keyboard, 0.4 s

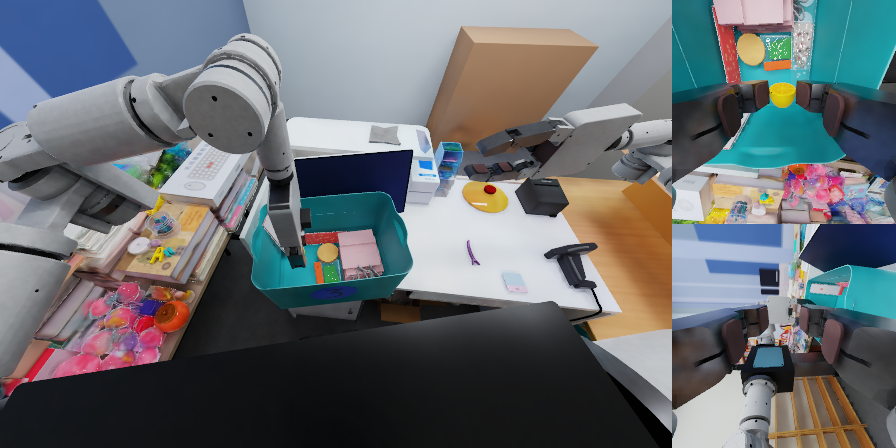R 319 319 403, -99 10 -12, 10 99 1, 57. L -101 550 291, -1 100 -1, 8 -1 -100, 38. Base. Head -9 54. Camera 751, 0 81 58, 100 0 0

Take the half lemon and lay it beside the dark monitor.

R> a19 s2 x1 L> d32 r90 w14 i1 l7 x1 B 0 0 -0.2
